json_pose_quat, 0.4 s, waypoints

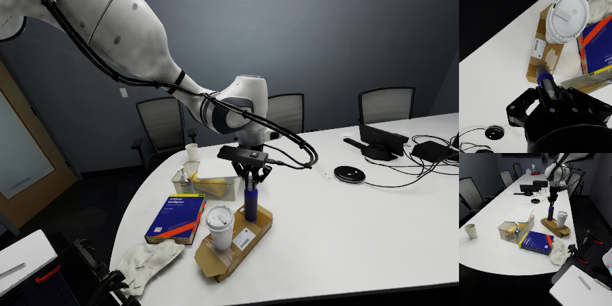R 619 -254 215, -2 5 -100, -4 100 5, 24. Camera 205 -480 590, 72 52 -46, 54 -84 -11
{"arm": {"position": [0.619, -0.254, 0.215], "rotation": [0.007, 0.022, -0.999, -0.025], "gripper": 0.024}}

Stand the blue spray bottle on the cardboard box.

{"arm": {"position": [0.621, -0.253, 0.212], "rotation": [0.004, 0.026, -0.999, -0.037], "gripper": 0.000}}
